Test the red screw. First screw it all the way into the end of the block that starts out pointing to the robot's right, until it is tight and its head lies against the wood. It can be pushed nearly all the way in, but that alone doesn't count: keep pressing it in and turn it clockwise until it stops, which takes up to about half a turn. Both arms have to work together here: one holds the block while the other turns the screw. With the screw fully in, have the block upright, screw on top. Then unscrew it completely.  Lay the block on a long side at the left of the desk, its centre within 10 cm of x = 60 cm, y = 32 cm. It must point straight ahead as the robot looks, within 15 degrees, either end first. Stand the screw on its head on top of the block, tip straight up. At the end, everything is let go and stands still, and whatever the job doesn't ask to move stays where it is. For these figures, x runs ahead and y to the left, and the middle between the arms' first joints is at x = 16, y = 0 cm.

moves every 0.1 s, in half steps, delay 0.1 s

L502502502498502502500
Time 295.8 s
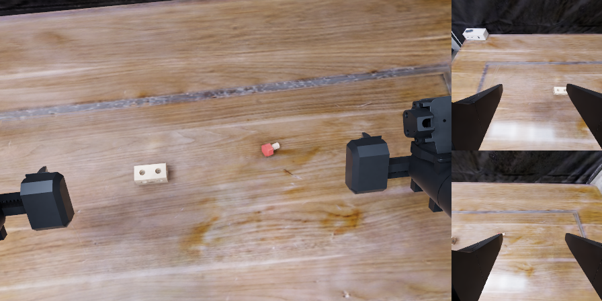C568 R554623306493568573599497513087 L429624291490567574599500514087

L504508511493508507500
L511518522486516512500
L515530533479524519500
L522540540472532524500
L527550547467538530500
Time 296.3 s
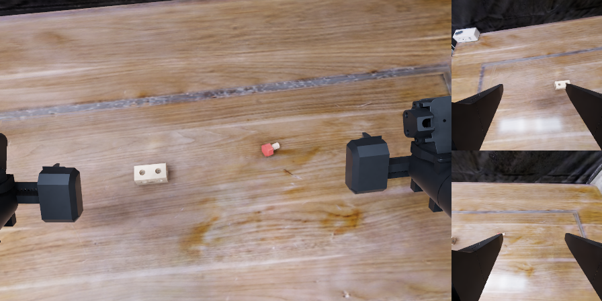C568 R554623306493568573599497513086 L431628296493574567599510500086

L533560549463546533500
L537570550461552535500
L542578547459558534500
L546584543459560532500
L549590538457562530500
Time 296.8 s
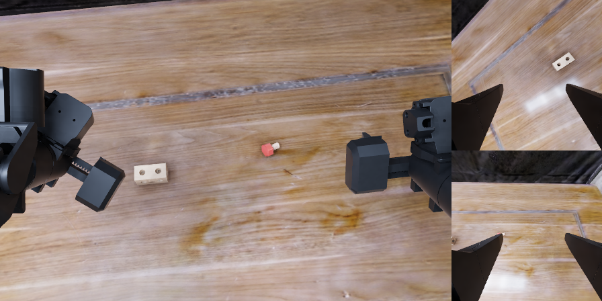C568 R554623306493568573599497513086 L440645308495591542582527450086

L550594532457564528500
L549594523460564524500
L546590515463560521500
L541582510467556517500
L534572503470548514500
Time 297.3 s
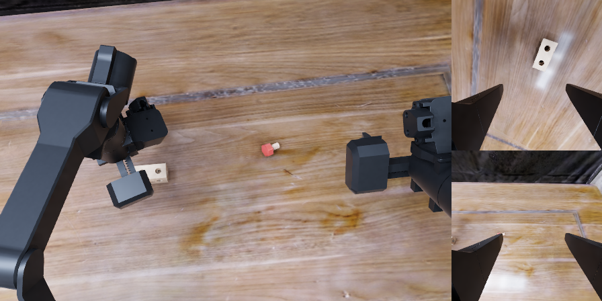C568 R554623306493568573599497513086 L452667314491599512538515409086

L528560500476540511500
L520546499481530507500
L512526500489518504500
L504510499496506501500
hold
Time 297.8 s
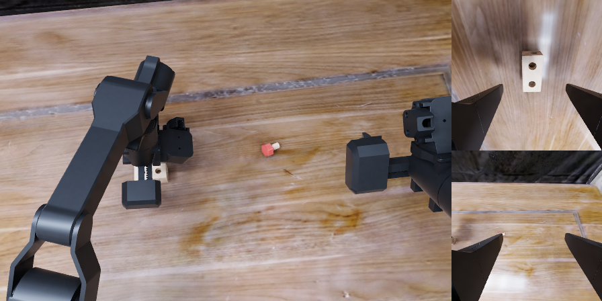C568 R554623306493568573599497513086 L458679314486599498511500401086

hold
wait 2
R500502502
R495506507495504503500
R490510513491508509500
R485514522488512512500
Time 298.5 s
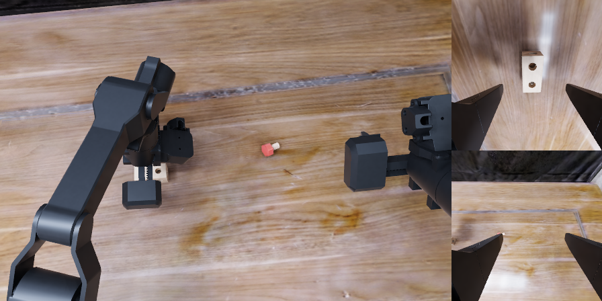C568 R554624307493569572599499511086 L458679314486599498511500401086

R480522527484516516500
R475528533481520517500
R468534536479524519500
R464542537477528519500
R460548539475532517500
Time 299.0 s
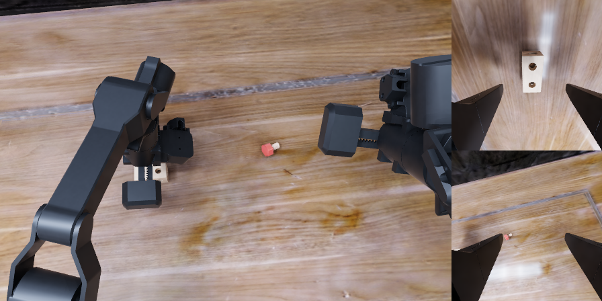C568 R548631315495579561599512493086 L458679314486599498511500401086

R456554538473534516500
R452560537474536514500
R450566535476538513500
R449570531478538509500
R450574525479538505500
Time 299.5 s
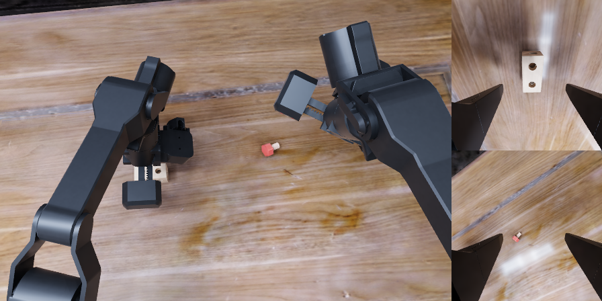C568 R536646324502590543590517459086 L458679314486599498511500401086

R450574521479538503500
R451576517482538501500
R452574511486538498500
R457574506488534496500
R461568502490530497500
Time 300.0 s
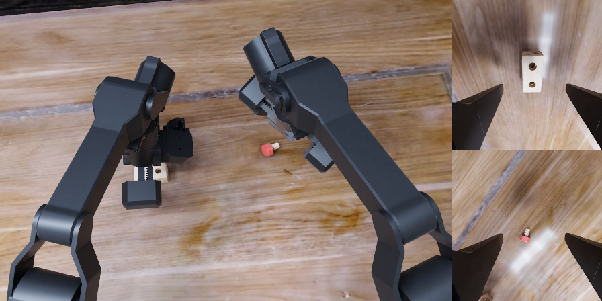C568 R524665328515595526571508430086 L458679314486599498511500401086

R467560501493528495500
R472552498495524495500
R476542496497518495500
R484530498497514495500
R490518501498508498500
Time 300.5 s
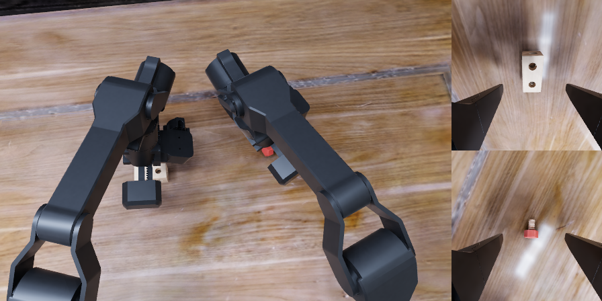C568 R518679328524596517556501417086 L458679314486599498511500401086

R496506501
hold
hold
hold
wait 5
R500510500502502500460 L496512501500500500462
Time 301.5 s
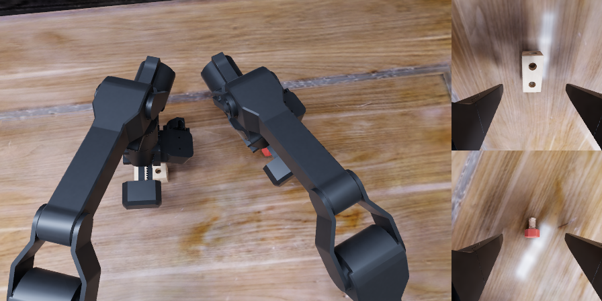C568 R517680328525595516553500415086 L458679314486599498511500401086

R500520502502504500460 L493522503500502500462
R502524502500504498470 L492530503500502500475
R502520502500504498491 L490526501
R502520502500504498508 L494526501500500500508
R500522502500506500500 L496528499
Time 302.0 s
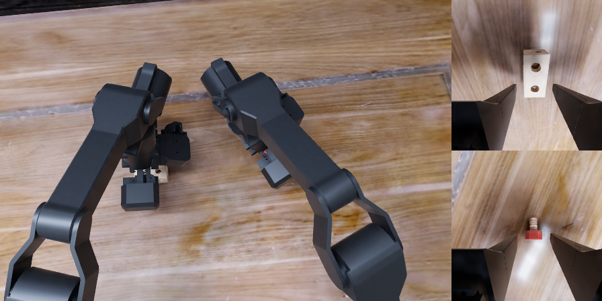C568 R517684329526595516551500414042 L456684314486599499511500401049

R502516500 L496522499
R502512500 L496516499
R502512500 L498512502
R500508498500500500460 L500508500500500500460
R500504498500500500460 L500504498500500502460
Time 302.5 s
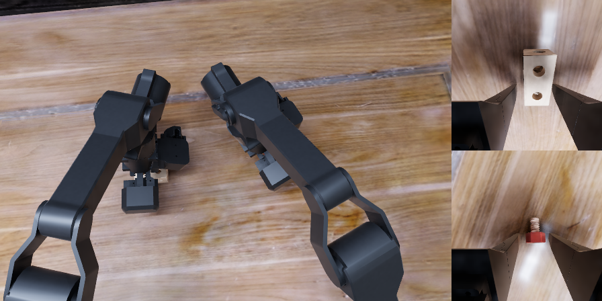C568 R517688329527595516549501413033 L455688315486599499511500401040

R500500500500500500474 L498502498500500502467
R502500500500500500480 L498502500500500500475
R500498500500500500480 L500502500498500500475
R500502498500500500480 L502502498498500500475
R499490494498494500490 L506494499505500497490
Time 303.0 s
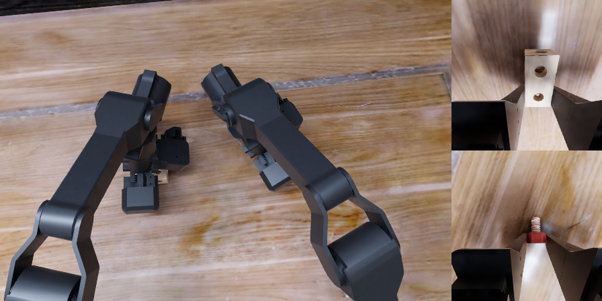C568 R517688329527595516549501413021 L455689315485599499511500401025

R502480488498490502490 L507488493507502495490
R500478486498490502490 L507484493507502495490
R501480482495486503490 L513484494507502493490
R499482480495482503490 L515486494510502489490
R499478478495478503490 L517486492514504488490
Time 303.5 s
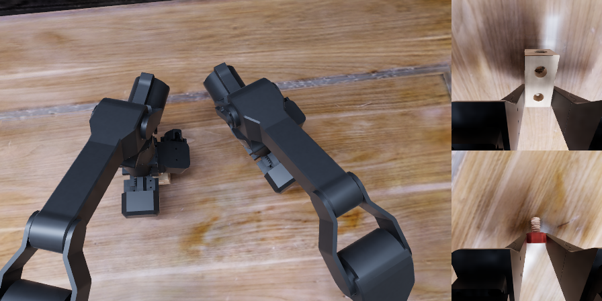C568 R517684325523596515557499418021 L457686313490599504510505401025

R500482484495484503490 L513488494511502492490
R501484482495482503490 L513490494511502492490
R497484479495480503490 L515490494514504488490
R499482478493476505490 L517488492516504486490
R498486484495482503490 L513492494512504490490
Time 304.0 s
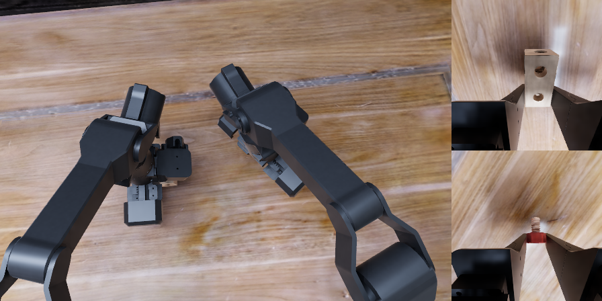C568 R517679321517597515570498429021 L461683311500599516509516402025

R499486482495482503490 L513490494512504490490
R499484478495480503490 L517490494514504488490
R498480475495476505490 L519488493516504486490
R498488484495484503490 L515494496509504491490
R500490484495484503490 L513492496510504489490
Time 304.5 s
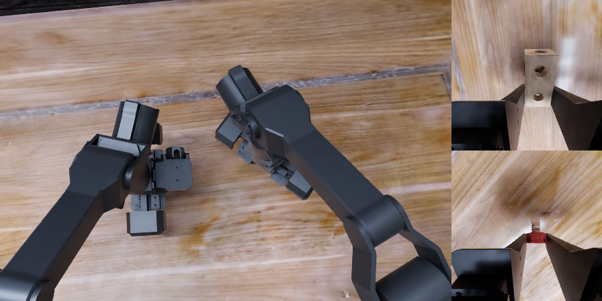C568 R517675316510599512581499442021 L465681309510596527508527404025

R499486480495480505490 L517490494514504488490
R498482473493474505490 L519490493518504487490
R498488484495482503490 L513494496511502492490
R498490484495484503490 L513492494512502490490
R497486479495480503490 L517490492514504488490
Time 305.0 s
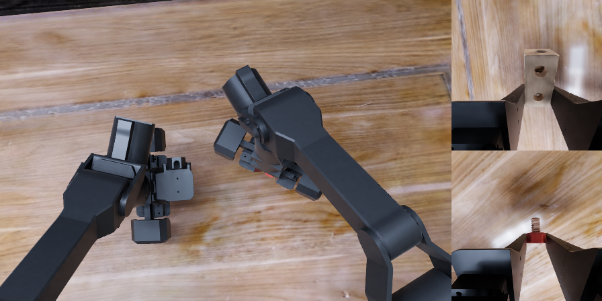C568 R516672311505599509590500456021 L468679308519591537508536407025

R496484475493474505490 L520490491516506484490
R498490484495484503490 L513494496510504489490
R499490482495484503490 L513494496509502491490
R497488477495480505490 L515490494514502488490
R498484475495474505490 L520490491518504487490
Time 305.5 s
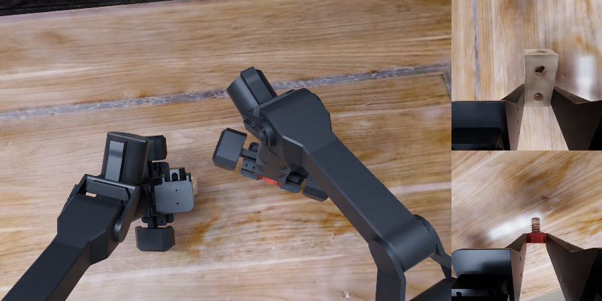C568 R516668307500600505596502471021 L472678306529584546510545411025

R498490484495484503490 L513494496511504492490
R498490484495484503490 L513494494509504491490
R497486479495480503490 L517490492514504488490
R496484473493474505490 L520490491518504485490
R497492481495484503490 L513492496512502490490
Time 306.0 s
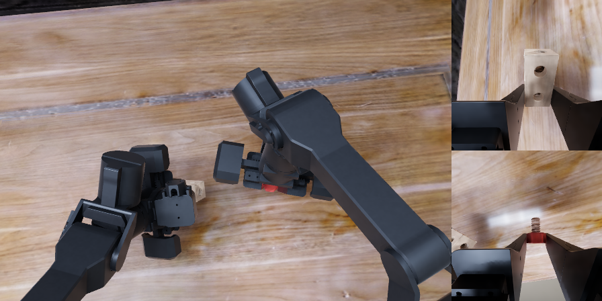C568 R515665302495600500599505488021 L476676304539574555512555418025

R496490483495484503490 L513494496509504491490
R495488477495480503490 L517492494514504488490
R494484475495474505490 L520490491516504484490
R494492483495484503490 L513492494512502490490
R496492485495484503490 L513494494509504491490
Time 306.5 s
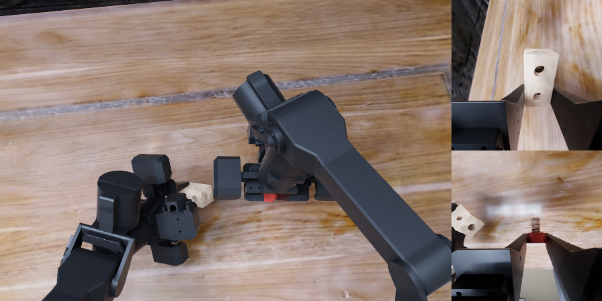C568 R514662296491599494599509505021 L480675303547563562516563424025

R495488479495478505490 L515492494514504488490
R494486473495474507490 L519490493516504484490
R496490483495484503490 L513492494512502490490
R494492483496484501490 L513494494511504492490
R493490479495480503490 L517494492514504490490
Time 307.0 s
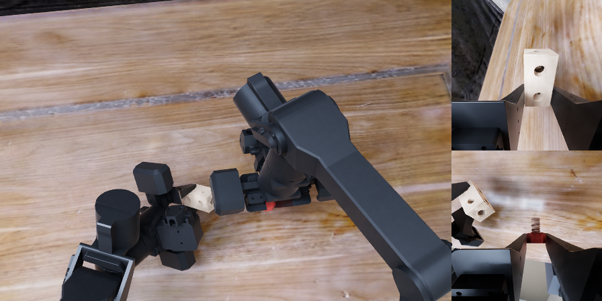C568 R513660292489599488597514519021 L483673301554551567521569430025

R490490474495476505490 L519492493516504486490
R493490481495484503490 L513494494512504490490
R492492485495486503490 L511494494509504491490
R492494483495486503490 L513496494509502491490
R490496482497484504490 L513498494510502489490
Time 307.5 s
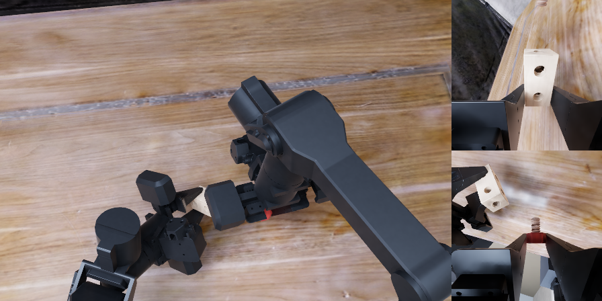C568 R511657287488598482593518533021 L487672299560538570525574438025

R492494485497486504490 L513496494509502491490
R494494487497488504490 L511496496509502493490
R494494487498490502490 L508496497507502493490
R492498489498492502490 L507496497507502493490
R491500491 L509498495505502495490
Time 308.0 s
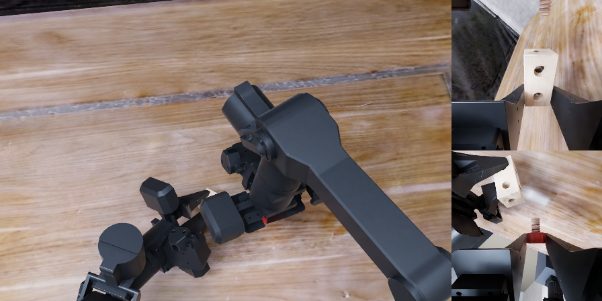C568 R509656284487597478588522542021 L489670298564528572530577444025

R493500493500496502490 L507500497505502497490
R493500495498496500490 L507500497505502497490
R493500495498496500490 L507498497505500497490
R493500493 L507498497505500497490
R493500493500496502490 L504500499505500497490
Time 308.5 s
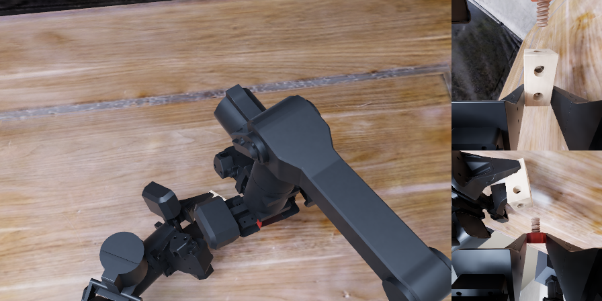C568 R507656282487596477586523545021 L491670297566522572531579447025

R493500493 L506500499505502495490
R493500493500496500490 L506498499503502494490
R495500493498496500490 L507498497503502496490
R493500495498496502490 L507498497505502497490
R493500495500496502490 L507500497505502497490
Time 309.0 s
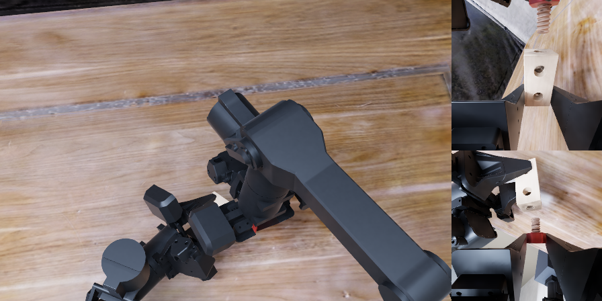C568 R505656281487596476585524548021 L493670296567517572534579449025

R493500495500496500490 L504498499505500497490
R497500495 L504500499
hold
hold
hold
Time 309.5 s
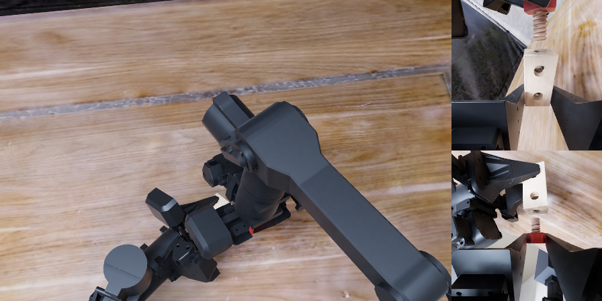C568 R504656280487596475583524549021 L494669296568514572535580451025

hold
R498506502
R495510505498498500490
R495512505
R495510507
R495508505
R497504506
R495498505498498502490
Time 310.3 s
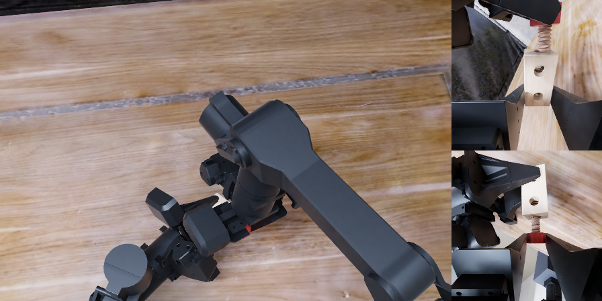C568 R503658281488596474583525550021 L493670296568514572535580451025

R495498505
R497496506
R497502504505500505490
R498504502509500509490
R500506500507500507490
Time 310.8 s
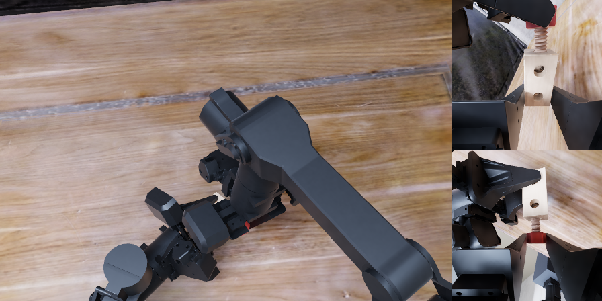C568 R503658282486596475582526551021 L493670296567514572535580451025

R500506502
R497506504
R497506504
R495508505
R493508507
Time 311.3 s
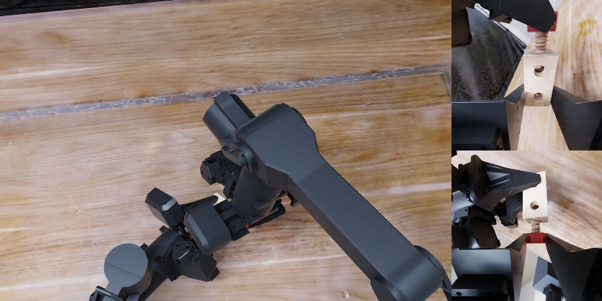C568 R502659282483596477581527552021 L493670296567515572535580451025

R493506507
R495506507
R497504504
hold
L498502502
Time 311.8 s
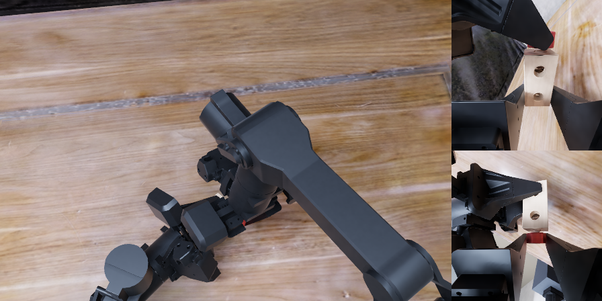C568 R501660284483596477581527552021 L494669296568514572535580451025

hold
R500500500498500500520
R500500498498500500520
R500500500500500500518
hold
hold
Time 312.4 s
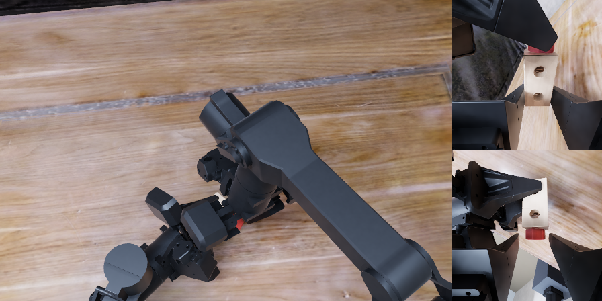C568 R501660283483596476581527552040 L494669296568514572535580451025

hold
hold
hold
R500496502504492499505 L500502498489498490490
R499492504508486497505 L503504496481498479490
R499490504511482496500 L505506493474496472490
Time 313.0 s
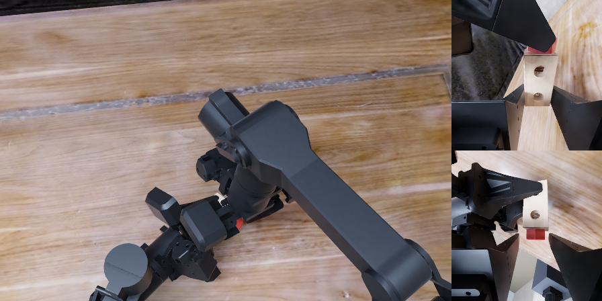C568 R501660284484596478580526554042 L494670296568514572538577448025

R499492504511482494500 L507506493474496472490
R497492506513480494500 L507506493472496472490
R497492508513480494500 L507506493472496470490
R495494507513482496500 L507506491472494470490
R495494507511482496500 L505506491472494472490
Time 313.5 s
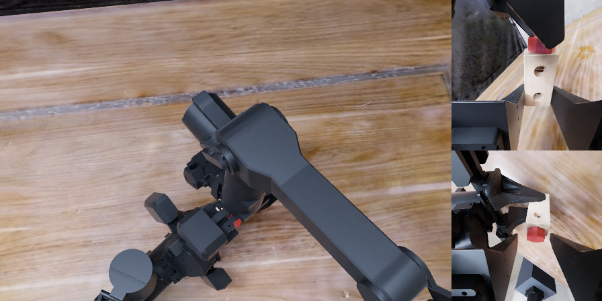C568 R501657285492599485570516569044 L496671294568514572557550436025

R495496507511480496500 L505508493472496472490
R493496507513480494500 L507506495474496472490
R495500505509488495500 L505504495483498481490
R495500505507490497500 L505504495484498484490
R497500508507488497500 L503504494481496481490
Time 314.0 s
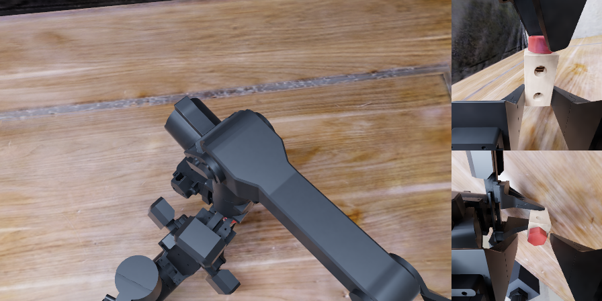C568 R499657286497600493560507580044 L497672292568515572568523431025

R497500508507488497500 L505504495483498481490
R495500507508490497492 L503504496484498484490
R495502507508488497492 L503504496484498484490
R495502503507488497500 L503502496484498484490
R498502502502494498480 L502502498491498491490
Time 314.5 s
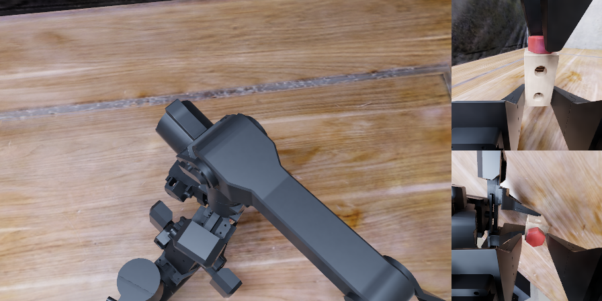C568 R498657287499600499551501586035 L498673291568515572572502431025

R500502500500498498476
R498500500500500500490
R500500502500500500493
R500500500500500500493
R500500500500500500493
R500506500
R500506500
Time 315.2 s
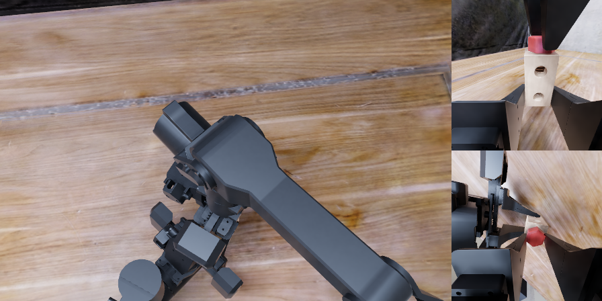C568 R498657288500600500550500587021 L498673291568515572573499432025

R500510500
R500510500
R500508500498548502490
R500506500496594501490
R500504502495618503504 L500496500
